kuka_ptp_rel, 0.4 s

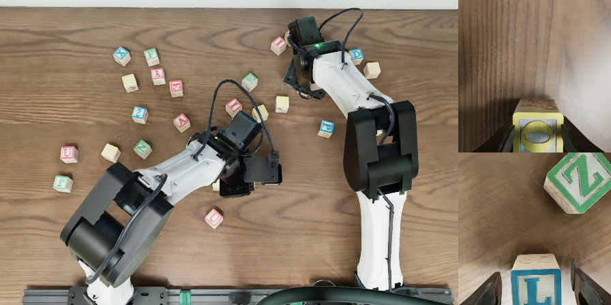R joints 12 136 106 -44 12 36, 515 -172 29, 30 -14 -94, -42 -91 0, 48. L joints -39 108 62 -30 17 49, 261 -19 31, 0 -36 -93, -100 -2 1, 29. Camera 24 36 911, 33 -2 -94, 0 -100 2

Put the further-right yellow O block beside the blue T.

R: PTP_REL {A1 0.03, A2 -0.15, A3 -0.44, A4 0.12, A5 -0.09, A6 -0.03}
R: GRIP(48.4)
L: PTP_REL {A1 -0.12, A2 0.30, A3 -0.25, A4 0.49, A5 -0.09, A6 0.06}
L: GRIP(23.8)
